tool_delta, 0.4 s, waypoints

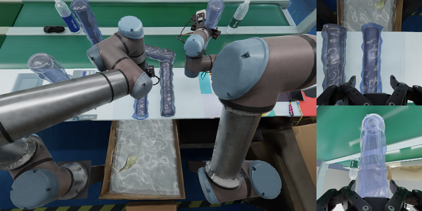R 290 541 684, 44 34 83, -88 0 47, 88. L -79 616 380, 0 100 0, -100 0 -3, 88. Camera 743, 2 93 36, 100 -3 0

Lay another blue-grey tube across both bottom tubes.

R548503527 L499500499500500500499
